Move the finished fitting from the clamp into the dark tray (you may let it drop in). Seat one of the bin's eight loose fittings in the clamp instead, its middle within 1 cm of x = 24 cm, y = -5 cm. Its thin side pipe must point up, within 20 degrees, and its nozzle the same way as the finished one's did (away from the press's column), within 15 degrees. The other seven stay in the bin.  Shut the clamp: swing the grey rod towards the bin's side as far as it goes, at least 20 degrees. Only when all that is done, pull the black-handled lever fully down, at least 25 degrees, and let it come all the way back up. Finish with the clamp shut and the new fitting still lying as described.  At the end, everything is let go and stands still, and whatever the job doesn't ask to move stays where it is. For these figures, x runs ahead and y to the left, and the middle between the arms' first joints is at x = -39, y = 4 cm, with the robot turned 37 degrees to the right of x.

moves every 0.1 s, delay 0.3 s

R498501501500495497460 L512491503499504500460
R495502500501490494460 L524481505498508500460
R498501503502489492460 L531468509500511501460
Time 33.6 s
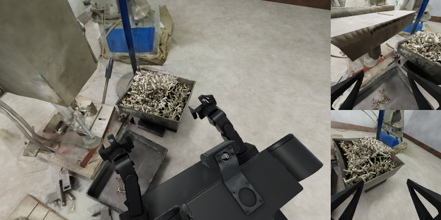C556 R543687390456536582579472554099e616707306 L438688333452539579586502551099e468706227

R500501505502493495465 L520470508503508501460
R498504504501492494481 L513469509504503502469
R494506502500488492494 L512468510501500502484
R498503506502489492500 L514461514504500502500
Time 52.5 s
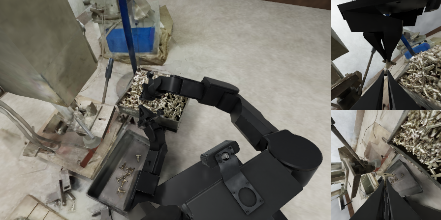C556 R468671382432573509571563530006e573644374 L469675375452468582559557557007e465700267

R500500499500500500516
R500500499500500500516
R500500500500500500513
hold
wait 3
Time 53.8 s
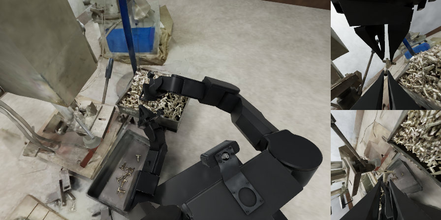C556 R470670380432573508572563529019e574644374 L468675375451469582559557557007e464700267

R530464495 L490485474503488490493
R536462496 L496480480506487487493
R536456500503500501500 L498472481508487487493
R521470499503499502500 L494474481506486487493
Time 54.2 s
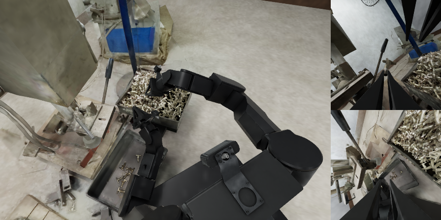C556 R479660380432573508572563529019e581642376 L462667366443469576556553563007e461700263

R507486499503499502500e504499500 L492473481506486488493
Re498505499 L491473482507486488493
R500504498 L490472484508486488493
R498503496 L488472485508486489493
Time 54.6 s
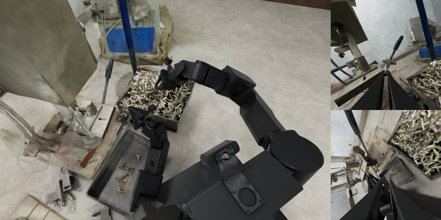C556 R490647379431572509571564530019e589636377 L459657359424476560549538578007e471702268

R498503497 L487474485508486489493e509491526
R499503497 L483478484507485490493e505489524
R499502498 L480476485506484494493
L476485485505483493493
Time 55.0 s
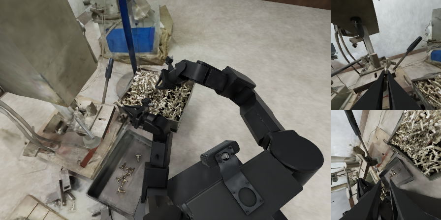C556 R491647380431572510571564530019e589637377 L455648353410487541537523590007e480702277

L476491488505483493493
L472495488504482493493
L471497489503482492493
L482499495502489496493
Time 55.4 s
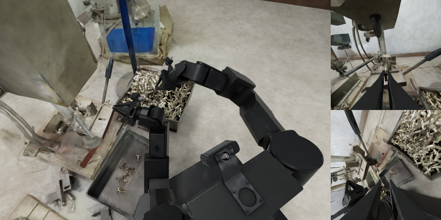C556 R490647379431572509571564530019e589637377 L447640346402494518518512598007e483698286

L484500496501491497493
L483502494501489496493e510493512
L481499493502489495493e511491515
L490500498501494496493
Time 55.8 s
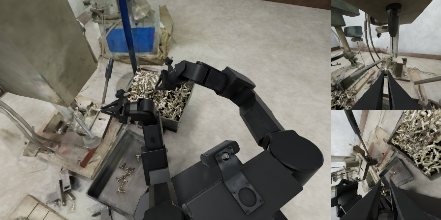C556 R490647379431572509571564530019e589637377 L437638342400502498498505600007e484694293

L492501500
L490503500
L489502500
L492500500
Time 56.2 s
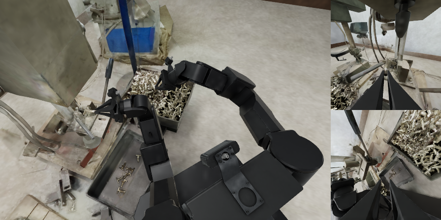C556 R490647379431572509571564530019e589637377 L432637340401507488488503599007e487691297

L491500499
L490501499
L489501499
L490501499e497500499
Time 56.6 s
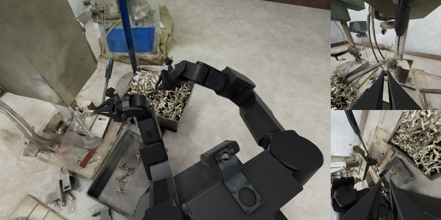C556 R490647379431572509571564530019e589637377 L431638341401508488488503599007e486691297

L491500499e498500500
L494502499
L497500500
L498500501
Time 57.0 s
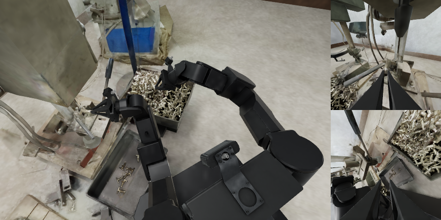C556 R490647379431572509571564530019e589637377 L428638341401508487488503599007e484690297

L498500500
L498500500
L498500500
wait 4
L490500501500501501493
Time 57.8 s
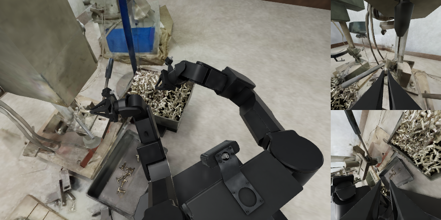C556 R490647379431572509571564530019e589637377 L427639341401508487487504599007e484690297

L481500502501502502493
L478499503
L481498507
L489501514
L493503515
L497510512
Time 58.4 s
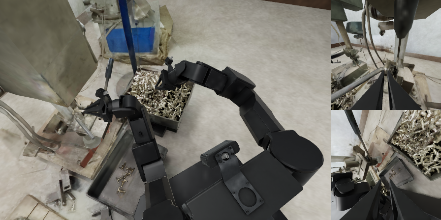C556 R490647379431572509571564530019e589637377 L420639342401506489489502599007e479689296

L499514508
L502516504
L504516503
L504514502
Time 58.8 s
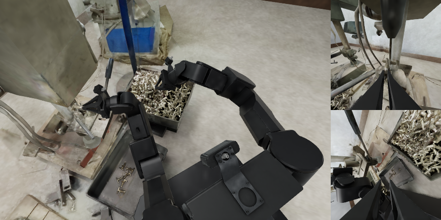C556 R490647379431572509571564530019e589637377 L417640347401506489489502599007e477687298

L504516502
L505517502
L506519503497501499493e500507492
L505517502497501499493e499506492
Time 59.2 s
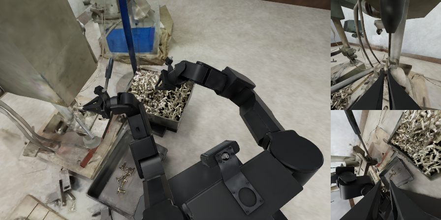C556 R490647379431572509571564530019e589637377 L417642347401505488488500599007e476687298

L504515502497501500493
L503516501497501499493
L503516502497501499493
L503515501497501499493
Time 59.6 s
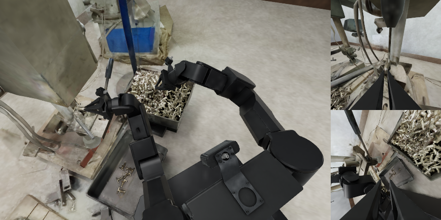C556 R490647379431572509571564530019e589637377 L418644348401505488488499599007e476687297

L503514502496501499493
L503514501497501499493
L503513501497501499493
L503514501497501499493
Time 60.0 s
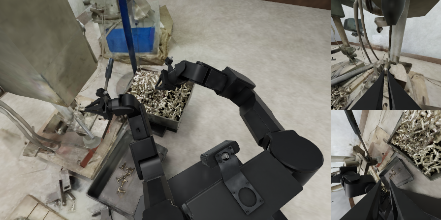C556 R490647379431572509571564530019e589637377 L418644348401505488488499599007e476687297

L503510501497501499493
L502503501
hold
hold
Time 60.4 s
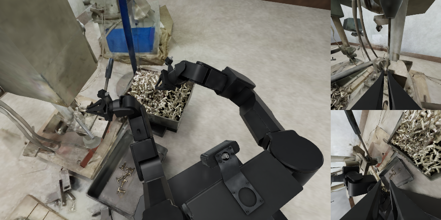C556 R490647379431572509571564530019e589637377 L418647348401505488488501599007e476688296

L501500500500500500514
L501500500500500500508
L501500501500500500506
L501500503
L501500503
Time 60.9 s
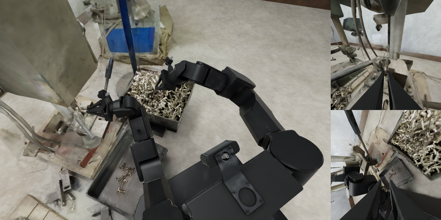C556 R490647379431572509571564530019e589637377 L418648347401506488488501599010e476689295

L500500503
L507498504
L513497504
L525493503500503500500
L537490503501506499500
L530490500503504500500
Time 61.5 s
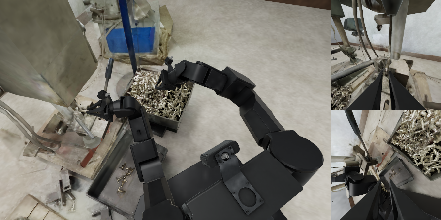C556 R490647379431572509571564530019e589637377 L419648347401505488488502599013e477689295

L517489494504508501496
L510489491503514501500
L510487483504517502495
L508484480505516502500
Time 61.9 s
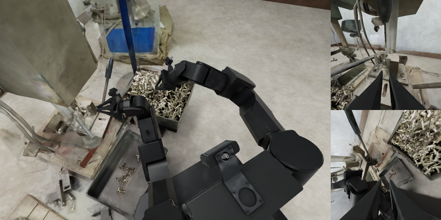C556 R490647379431572509571564530019e589637377 L429646350400507496496505600013e483692295

L508481480506516502500
L508481480506516502500
L505483476504516502495
L504485474504516502495
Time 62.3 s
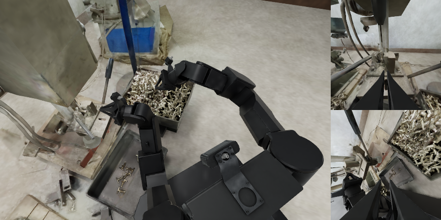C556 R490647379431572509571564530019e589637377 L434644348402509520521504598005e479696287

L501484469504516501500
L500486467502516500500
L497484461502515500500e481505464
L495485460503515500500e482504462
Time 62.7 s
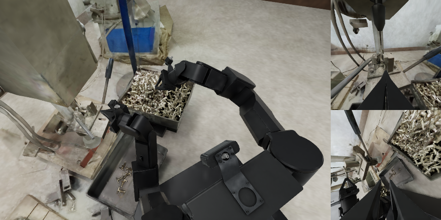C556 R490647379431572509571564530019e589637377 L436642342411509545545502589000e471699276

L491486456504513498500
L491486457502514500500
L489484456502513501500
L492486458501513501500
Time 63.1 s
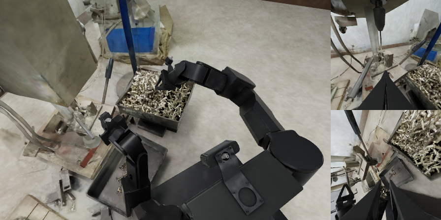C556 R490647379431572509571564530019e589637377 L437640333428514568568501573000e462700261

L482491462502512502500
L471495466503511503500
L473500474500503502500
L474510486500503501500
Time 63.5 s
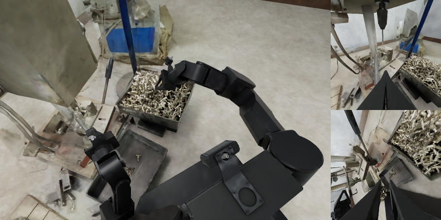C556 R490647379431572509571564530019e589637377 L435638320448517584585498553000e448695239

L481516497503511500500
L479526495498504499500
L484519499498500499500e508502489
L504501510502502501500e505509512
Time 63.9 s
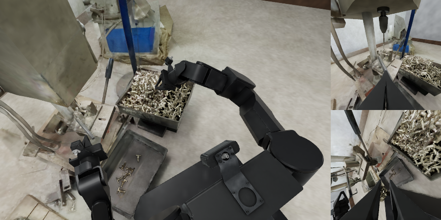C556 R490647379431572509571564530019e589637377 L430639315464512592593500537000e445689217

L515497515
L521494519503501500500
L526488521505503501500
L523487520504503501500
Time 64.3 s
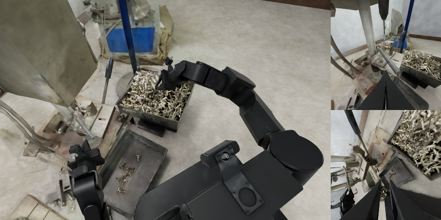C556 R490647379431572509571564530019e589637377 L427648315467517593594501533000e448690211

L519487519504504501500
L514486515504503501500
L507488508504501501500
L505488508504500501500
